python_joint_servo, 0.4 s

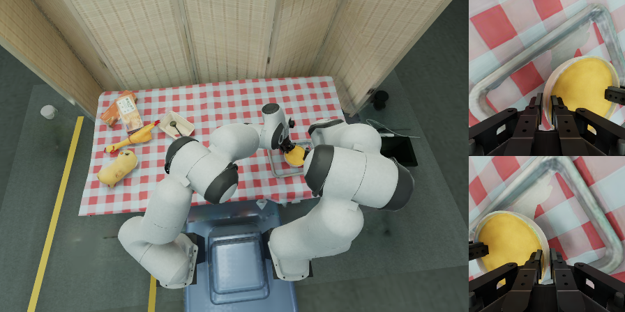R joints 3 8 -28 -152 53 148 -91, 378 -386 55, 17 33 -93, -42 -83 -37, 10. L joints -41 38 -7 -102 -29 144 -42, 430 -284 55, -17 -33 -93, -41 -83 37, 11. Camera -23 -8 1141, 38 -2 -93, -6 -100 0
right.servo_j([0.058, 0.134, -0.486, -2.647, 0.933, 2.583, -1.583])
right.gripper.move(0.010)
left.servo_j([-0.715, 0.669, -0.119, -1.774, -0.503, 2.506, -0.725])
left.gripper.move(0.011)

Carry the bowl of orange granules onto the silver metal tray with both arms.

right.servo_j([0.057, 0.122, -0.483, -2.653, 0.931, 2.583, -1.577])
right.gripper.move(0.040)
left.servo_j([-0.712, 0.670, -0.122, -1.776, -0.504, 2.506, -0.715])
left.gripper.move(0.040)
